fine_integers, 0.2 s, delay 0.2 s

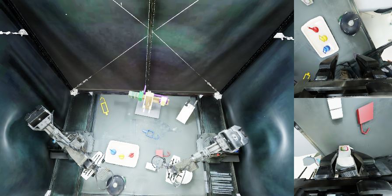R -157 -166 95, 0 -1 -100, 93 -37 1, 36. L -148 274 146, -11 -18 -98, -85 53 0, 50. Camera -205 21 1227, 44 -2 -90, 1 -100 3
-15744,-16637,9471,25920,17614,-35,3572,-14771,27433,14566,14243,-25838,1529,4957

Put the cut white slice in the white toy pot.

-16549,-21648,10612,26961,16071,-57,3098,-14762,27441,14555,14225,-25848,1521,4982
